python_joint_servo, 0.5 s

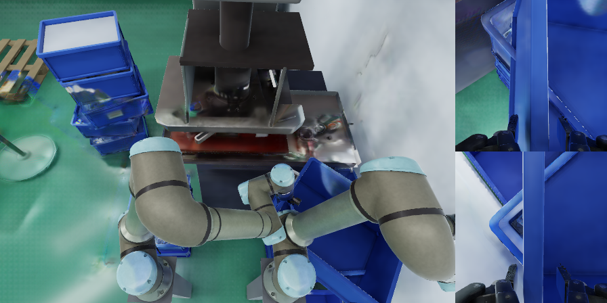R joints 1 -69 114 -134 -88 -51, 154 -772 -102, 4 3 -100, 60 80 5, 44. L joints 18 -67 113 -152 -90 143, 311 -288 -66, 9 -27 -96, -59 -79 17, 44. Camera -85 -12 935, 54 -2 -84, 1 -100 3
right.servo_j([0.023, -1.203, 1.984, -2.341, -1.533, -0.898])
right.gripper.move(0.044)
left.servo_j([0.311, -1.176, 1.974, -2.659, -1.570, 2.503])
left.gripper.move(0.044)

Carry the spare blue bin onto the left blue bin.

right.servo_j([0.024, -1.202, 1.990, -2.354, -1.534, -0.903])
right.gripper.move(0.003)
left.servo_j([0.311, -1.169, 1.973, -2.663, -1.569, 2.505])
left.gripper.move(0.003)
